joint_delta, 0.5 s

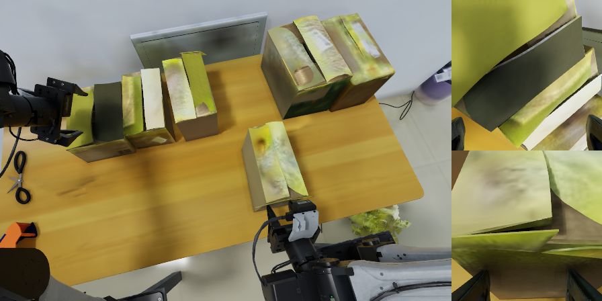R joints 88 75 34 -41 62 89, 156 -118 104, 88 3 -47, -3 -99 -12, 54. L joints 6 115 113 -65 18 -59, 472 304 190, 39 -27 -88, 77 -42 48, 90. Camera 120 26 709, 33 -8 -94, -22 -97 0

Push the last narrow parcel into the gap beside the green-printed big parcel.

R277516396932416044499 L613629662426636440501
